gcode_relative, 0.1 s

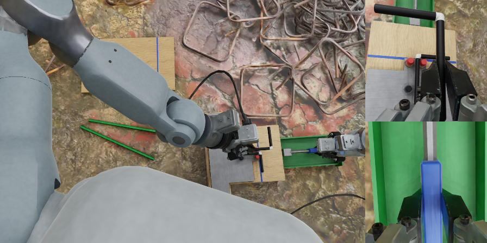R 356 -368 39, -9 23 -97, 93 38 0, 16. L 260 -134 241, 9 -66 -74, -90 -37 22, 8. Camera 108 20 1174, 18 6 -98, 31 -95 0

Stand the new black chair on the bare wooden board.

T1 G91 G1 X-0.3 Y0.4 Z-2.0 A0.0 B0.0 C0.0 S0.0
T2 G91 G1 X1.2 Y9.0 Z9.8 A-1.2 B-0.3 C-2.2 S0.0
